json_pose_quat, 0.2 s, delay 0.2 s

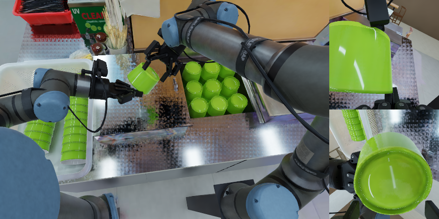R 469 -34 313, -54 64 -55, -15 -71 -69, 87. L 424 20 270, 0 -92 -38, -89 -17 41, 4. Camera 62 15 878, 42 -12 -90, -14 -99 6
{"right": {"position": [0.469, -0.034, 0.313], "rotation": [0.378, -0.879, -0.040, 0.288], "gripper": 0.087}, "left": {"position": [0.424, 0.020, 0.270], "rotation": [0.473, 0.707, -0.438, 0.291], "gripper": 0.004}}

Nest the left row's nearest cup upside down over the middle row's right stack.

{"right": {"position": [0.466, -0.024, 0.302], "rotation": [0.384, -0.877, -0.039, 0.287]}, "left": {"gripper": 0.000}}
